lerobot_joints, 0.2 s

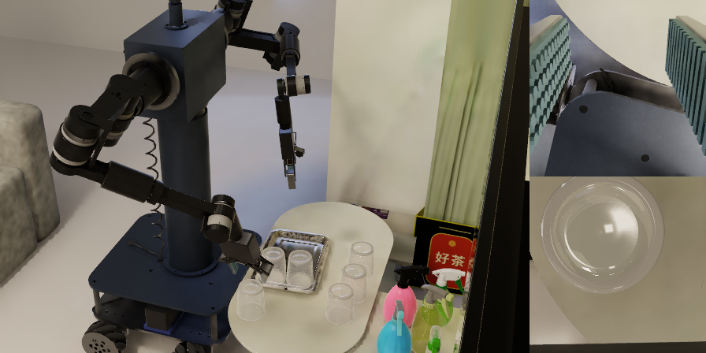R joints -29 4 -107 105 53 -73, 386 -332 137, 5 40 -91, 99 -13 0, 82. L joints 22 52 -108 118 -82 92, 350 192 134, 12 3 -99, 27 -96 0, 40. Torso joints 11. Base. Camera 931 -1840 1408, -27 82 -51, 95 32 0
{"right_j1.pos": -29.3, "right_j2.pos": 3.9, "right_j3.pos": -107.1, "right_j4.pos": 104.5, "right_j5.pos": 52.7, "right_j6.pos": -73.0, "right_grip.pos": 98, "left_j1.pos": 22.3, "left_j2.pos": 51.9, "left_j3.pos": -108.3, "left_j4.pos": 118.3, "left_j5.pos": -82.3, "left_j6.pos": 91.8, "left_grip.pos": 47, "t1.pos": 10.6, "forward.pos": 0.0, "left.pos": 0.0, "turn_left.pos": 0.0}

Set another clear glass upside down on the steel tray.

{"right_j1.pos": -29.3, "right_j2.pos": 3.9, "right_j3.pos": -107.1, "right_j4.pos": 104.5, "right_j5.pos": 52.7, "right_j6.pos": -73.0, "right_grip.pos": 100, "left_j1.pos": 22.3, "left_j2.pos": 51.7, "left_j3.pos": -108.4, "left_j4.pos": 118.3, "left_j5.pos": -82.3, "left_j6.pos": 91.8, "left_grip.pos": 47, "t1.pos": 10.6, "forward.pos": 0.0, "left.pos": 0.0, "turn_left.pos": 0.0}
